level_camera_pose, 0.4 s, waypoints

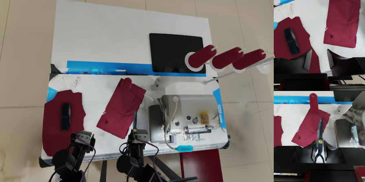R 125 668 -69, 6 51 86, 100 -6 -3, 25. L -112 744 -86, 20 59 78, 97 1 -26, 56. Camera 852, 20 96 20, 98 -20 0
R531667233506551586600494497025 L472686228520559578597501474056

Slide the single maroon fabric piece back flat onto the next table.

R541645223496547588600499505000 L487688225523552582595505470056
